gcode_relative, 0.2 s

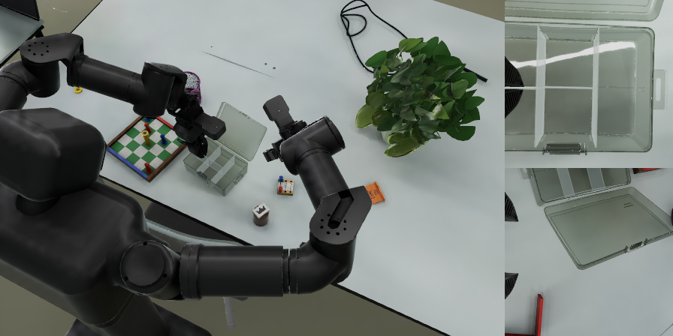R 503 -239 142, 30 42 -86, 86 -50 6, 46. L 448 -20 50, -3 -17 -98, -98 19 -1, 1. Camera -166 -492 1236, 46 23 -86, 44 -90 0

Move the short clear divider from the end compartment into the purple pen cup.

T1 G91 G1 X-15.8 Y-4.3 Z-1.1 A-2.2 B1.8 C0.1 S56.0
T2 G91 G1 X-0.2 Y0.2 Z16.4 A0.0 B0.0 C0.0 S0.0
